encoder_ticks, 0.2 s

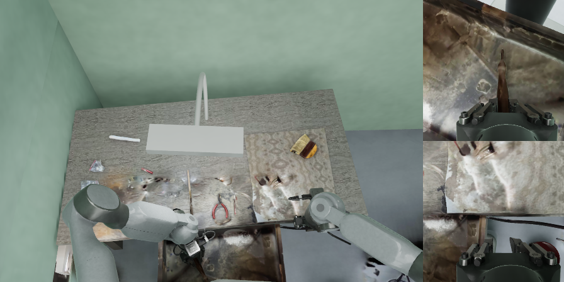R joints 28 22 -87 110 136 -41 47, 392 -284 106, 8 5 -100, 15 -99 -3, 31. L joints -16 -66 108 -91 -8 1 35, 263 82 -57, -28 -18 -94, -54 84 0, 19. Camera 65 9 1406, 45 3 -89, 5 -100 -1
2365,2296,1062,3300,3590,1579,2583,31,1862,1297,3278,1011,1954,2063,2443,19

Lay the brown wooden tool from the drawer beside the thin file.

2365,2296,1062,3300,3590,1579,2583,32,1808,1323,3270,942,1938,2079,2468,0
